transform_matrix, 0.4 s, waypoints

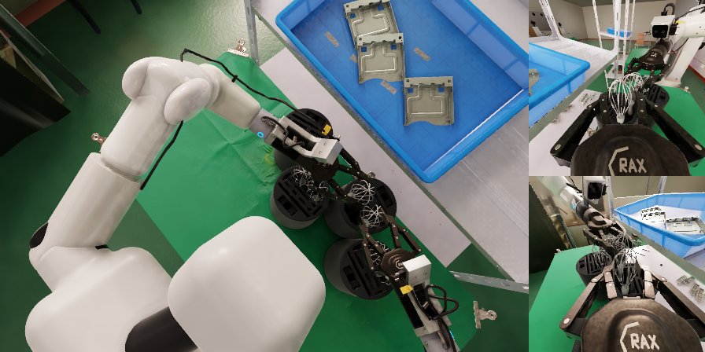R 475 -119 299, 36 89 -27, 93 -38 -1, 49. L 495 -68 308, 27 -93 -23, -96 -28 3, 48. Camera 240 -7 1109, 14 15 -98, 75 -66 0
right matrix: 0.113 0.927 0.358 0.475 0.248 -0.376 0.893 -0.119 0.962 -0.012 -0.272 0.299; gripper: 0.049
left matrix: 0.090 -0.959 0.269 0.495 -0.217 -0.282 -0.934 -0.068 0.972 0.026 -0.234 0.308; gripper: 0.048

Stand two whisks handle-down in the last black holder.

right matrix: 0.144 0.925 0.353 0.476 0.333 -0.381 0.863 -0.121 0.932 -0.006 -0.363 0.268; gripper: 0.047
left matrix: 0.110 -0.959 0.262 0.494 -0.276 -0.283 -0.919 -0.071 0.955 0.029 -0.295 0.278; gripper: 0.047
